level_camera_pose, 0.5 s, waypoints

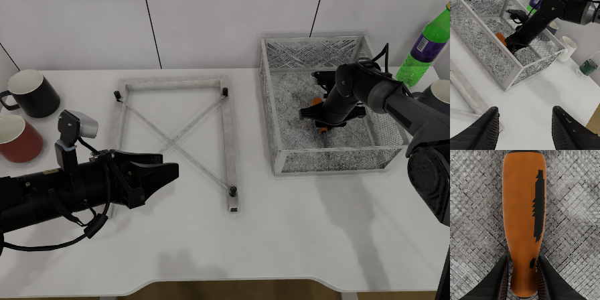R 241 624 470, 0 97 23, 100 -1 3, 20. L -90 397 225, 78 40 48, 62 -48 -62, 41. Camera 643, 0 84 54, 100 0 0
R560656367500597523600499503020 L477599306578540548562452438041

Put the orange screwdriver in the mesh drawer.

R560656368500597523600500503000 L477599306578540548562452438042
